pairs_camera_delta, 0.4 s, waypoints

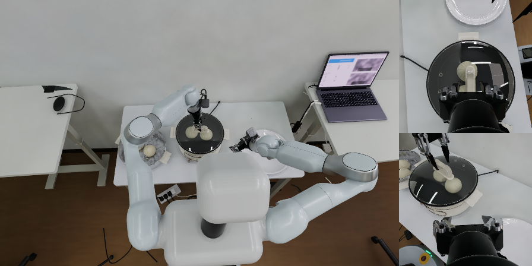R 203 60 1317, -35 2 94, 78 -54 31, 83. L 6 -38 1368, 18 50 85, -5 86 -50, 49. Camera 1375, 0 -50 -87

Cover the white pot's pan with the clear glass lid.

R: position x=+0 y=+0 z=+0 rotation rx=-0.1 ry=+0.0 rz=-0.1 grip=+1 | L: position x=-20 y=-23 z=-40 rotation rx=-0.5 ry=-0.3 rz=+0.1 grip=+1
